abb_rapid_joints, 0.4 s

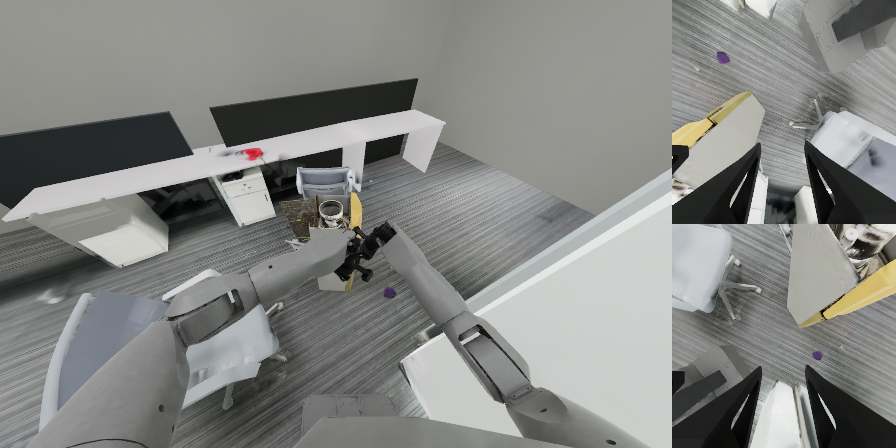R joints -26 -15 30 75 25 -52 57, 664 -59 954, 25 34 -91, 82 -58 0, 52. L joints 49 26 -75 -84 -33 19 83, 545 20 958, -3 2 -100, -81 58 4, 52. Torso joints -96. Base. Camera 159 59 1678, 69 0 -73, 0 -100 0
T_ROB_R: MoveAbsJ [-26.2,-15.0,30.2,74.9,25.4,-52.2,57.1], vmax, fine, tool0;
T_ROB_R: g_MoveTo 51.7;
T_ROB_L: MoveAbsJ [48.7,26.5,-74.6,-83.5,-33.3,18.8,82.8], vmax, fine, tool0;
T_ROB_L: g_MoveTo 51.7;
Set_torso [-96.2];
Set_base [0.0,0.0,0.0];

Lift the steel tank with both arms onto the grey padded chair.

T_ROB_R: g_MoveTo 51.3;
T_ROB_L: g_MoveTo 51.8;
Set_base [17.4,3.4,0.0];
